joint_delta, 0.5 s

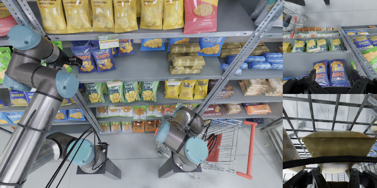R joints 53 42 59 -210 -135 66, 284 -556 -749, -24 -71 -66, 94 -34 2, 60. L joints 72 -127 113 -102 -83 -15, 366 331 309, 45 -2 -89, 2 100 -1, 88. Camera -160 -4 877, 53 -1 -85, -2 -100 1

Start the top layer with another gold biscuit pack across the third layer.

R500489520492501499499
